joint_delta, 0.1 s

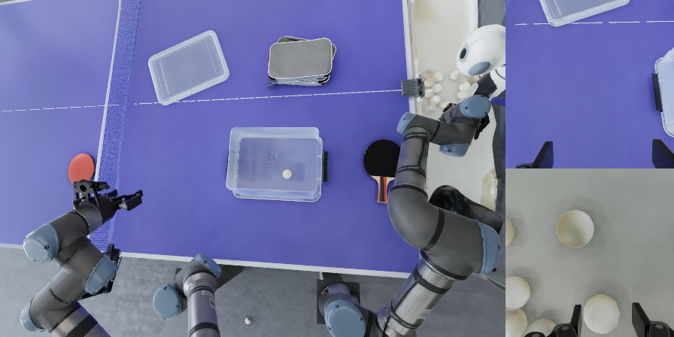R joints -111 -145 -66 -50 89 84, 725 -730 707, 15 -8 -99, -95 26 -16, 50. L joints -45 -54 -111 -85 71 42, 377 370 1157, 47 0 -88, -1 -100 0, 88. Camera 306 -200 1943, 18 21 -96, 4 -98 -20

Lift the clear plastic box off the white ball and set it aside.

R501570464465524421512 L500500500500500500501
